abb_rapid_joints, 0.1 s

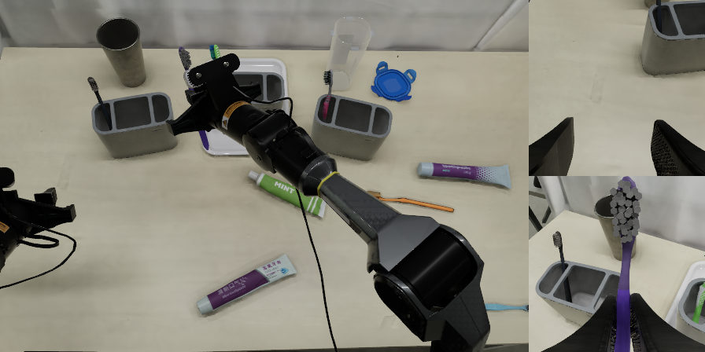R joints 39 115 -92 0 12 9, 446 88 239, 65 57 -51, 59 -80 -14, 9. L joints 8 57 -27 -7 20 8, 269 332 196, 72 8 -69, 11 -99 0, 50. Camera 0 -8 879, 43 -3 -90, 2 -100 5
T_ROB_R: MoveAbsJ [38.8,115.2,-92.0,-0.1,12.0,9.3], vmax, fine, tool0;
T_ROB_R: g_MoveTo 9.0;
T_ROB_L: MoveAbsJ [7.8,56.9,-27.3,-7.0,20.4,7.8], vmax, fine, tool0;
T_ROB_L: g_MoveTo 49.9;

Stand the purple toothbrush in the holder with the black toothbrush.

T_ROB_R: MoveAbsJ [39.1,119.7,-99.6,-1.5,11.0,10.7], vmax, fine, tool0;
T_ROB_R: g_MoveTo 0.0;
T_ROB_L: MoveAbsJ [8.0,57.5,-27.4,-7.2,20.5,8.3], vmax, fine, tool0;
T_ROB_L: g_MoveTo 50.1;
